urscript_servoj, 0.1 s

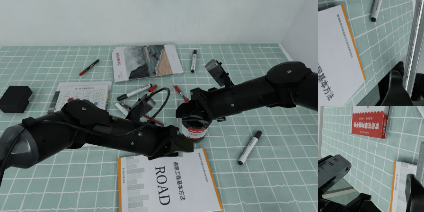R joints 23 90 -60 69 49 -25, 299 -9 179, 16 80 -57, 14 -59 -79, 10. L joints -30 82 -48 -70 47 26, 213 0 170, 3 -85 -53, -20 -53 83, 40. Camera 20 55 559, 62 -2 -78, -3 -100 0
servoj([0.4082, 1.5727, -1.0416, 1.1968, 0.8523, -0.4279]) # right
rq_move(230) # right
servoj([-0.5264, 1.4329, -0.8364, -1.2178, 0.8219, 0.4558]) # left
rq_move(154) # left

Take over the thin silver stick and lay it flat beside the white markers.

servoj([0.4101, 1.5711, -1.0410, 1.1983, 0.8718, -0.4290]) # right
rq_move(255) # right
servoj([-0.5116, 1.4351, -0.8342, -1.2187, 0.7970, 0.4571]) # left
rq_move(152) # left
